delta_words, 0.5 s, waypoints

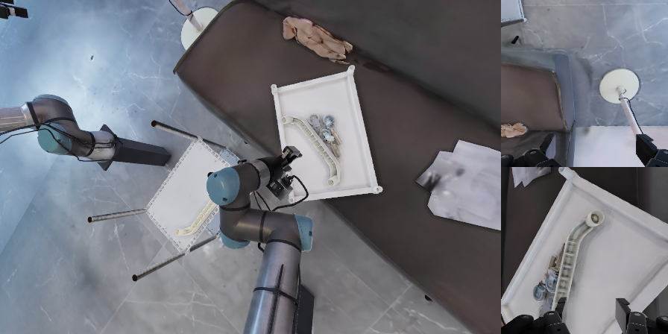R -86 706 68, 40 88 26, -59 46 -66, 56. L -790 352 490, 31 88 36, -77 1 64, 88. Camera 875, -31 95 7, 95 31 0

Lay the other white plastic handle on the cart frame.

R right 66 down 33 away 21 tipaway 6 cw 10 tipright 1 close 1
